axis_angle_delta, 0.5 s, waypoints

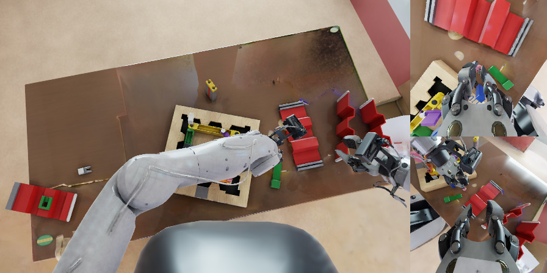R 415 -359 185, 50 69 -53, 84 -53 11, 31. L 434 -207 52, 28 -41 -87, -82 -57 1, 6. Camera 190 16 1005, 28 1 -96, 4 -100 0

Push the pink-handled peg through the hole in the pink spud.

right position: 0.1 2.2 0.6; rotation: 0.30 -0.54 0.79 3.6; gripper: 3.2
left position: -0.1 4.2 5.6; rotation: -0.85 -0.42 -0.31 13.5; gripper: 0.0
